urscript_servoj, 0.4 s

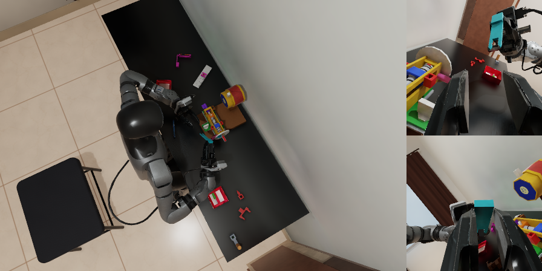R joints 6 -42 1 -21 83 17 51, 225 -92 214, 44 83 35, 77 -16 -61, 17. L joints -22 76 -49 -27 -74 -14 -29, 212 24 171, 27 -96 2, -90 -25 35, 34. Camera 87 -322 1257, 12 25 -96, 90 -44 0
servoj([0.0968, -0.7277, 0.0253, -0.3578, 1.4485, 0.2922, 0.8828]) # right
rq_move(199) # right
servoj([-0.3779, 1.3185, -0.8470, -0.4708, -1.2866, -0.2389, -0.5130]) # left
rq_move(147) # left

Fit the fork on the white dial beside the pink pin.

rq_move(255) # right
servoj([-0.5423, 1.0037, -1.2198, -0.2075, -1.6417, -0.4524, -0.8438]) # left
rq_move(151) # left
